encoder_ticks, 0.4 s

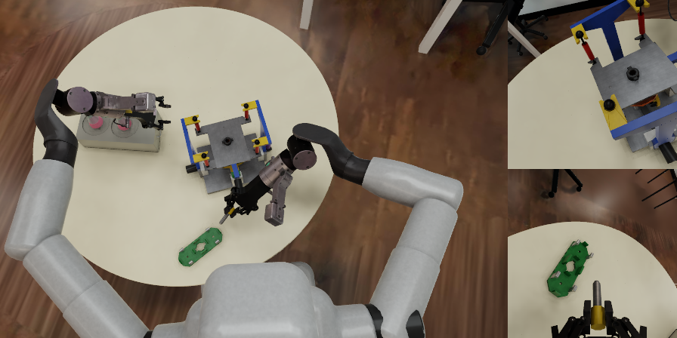R joints 78 37 -97 -92 20 -39 46, 306 47 165, -38 75 -54, 38 66 65, 15. L joints -95 40 108 -47 -49 -17 -69, 588 202 221, 17 -66 -73, -94 13 -33, 36. Camera 63 -4 1176, 33 -2 -94, -11 -99 -2
2934,2471,939,1004,2270,1603,2576,15,969,2498,3277,1515,1489,1850,1268,36

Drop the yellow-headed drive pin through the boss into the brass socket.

3088,2312,1073,1169,2102,1401,2763,0,969,2498,3277,1515,1489,1850,1268,37
